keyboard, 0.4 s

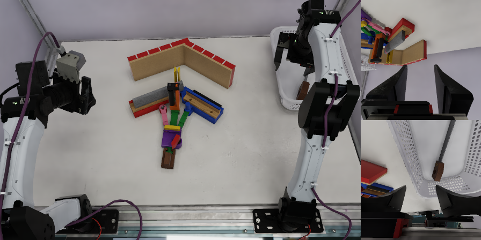R 345 782 637, 5 95 32, 97 3 -26, 88. L -298 702 482, 32 63 71, -92 1 40, 52. Camera 929, -3 87 50, 100 3 0

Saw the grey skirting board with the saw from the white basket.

R> a44 r6 w2 i1 q5 j2 L> a20 r6 s18 q8
